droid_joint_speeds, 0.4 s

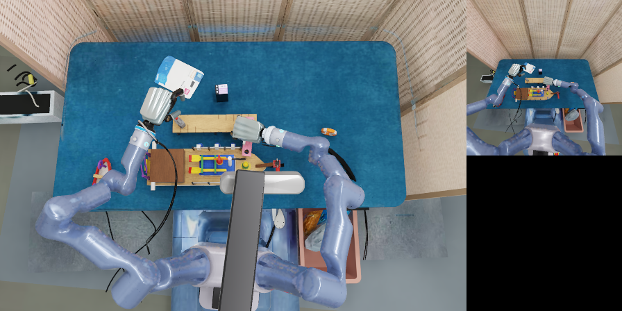R joints 68 -89 1 -46 -126 52 18, 474 -15 125, 1 2 -100, 4 100 2, 7, tips -31 89 126, -28 121 127, -28 83 92, -42 84 79, -72 98 93. L joints -49 -59 -20 -104 58 55 8, 501 197 331, 19 -65 -74, 87 -23 43, 30, tips 17 80 124, 14 133 126, 15 85 84, 29 85 71, 58 99 87. Camera 167 9 1422, 17 1 -99, 6 -100 0

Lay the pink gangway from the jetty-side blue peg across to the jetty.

[-0.02, -0.08, -0.01, 0.09, 0.00, 0.02, -0.01, 1.00, 0.000, 0.000, 0.000, 0.000, 0.000, 0.000, 0.000, 0.000, 0.000, 0.000, 0.000, 0.000, 0.000, 0.000, 0.000, 0.00, 0.00, 0.00, 0.00, 0.00, 0.00, 0.00, 0.63, 0.000, 0.000, 0.000, 0.000, 0.000, 0.000, 0.000, 0.000, 0.000, 0.000, 0.000, 0.000, 0.000, 0.000, 0.000]
